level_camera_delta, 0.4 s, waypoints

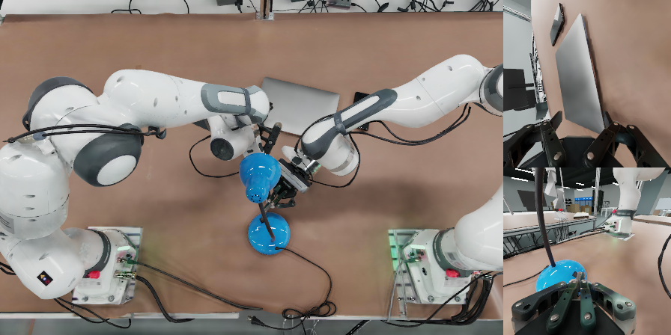R 31 971 185, -63 45 -63, -71 -2 70, 0. L 35 988 521, 37 68 63, -35 73 -58, 84. Camera 1036, -2 95 32, 100 2 0

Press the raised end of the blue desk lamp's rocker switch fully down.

R490493496500501497500 L507505499500500499501
